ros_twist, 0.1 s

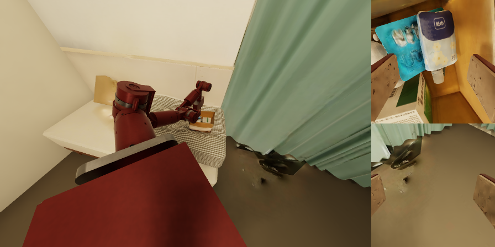R 603 -392 155, 80 3 -60, 3 -100 0, 74. L 496 672 144, 9 -4 -100, 83 56 6, 57. Base. Head 63 45. Camera 39 67 794, 32 60 -73, 89 -45 2

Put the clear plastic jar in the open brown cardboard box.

right_twist: {linear: {x: 0.000, y: 0.000, z: 0.000}, angular: {x: 0.00, y: 0.00, z: 0.00}}
right_gripper: {position: 0.074}
left_twist: {linear: {x: -0.015, y: 0.049, z: 0.045}, angular: {x: 0.13, y: -0.06, z: -0.28}}
left_gripper: {position: 0.057}
cmd_vel: {linear: {x: 0.000, y: 0.000}, angular: {z: 0.00}}
head: {pan: 0.00, tilt: 0.00}
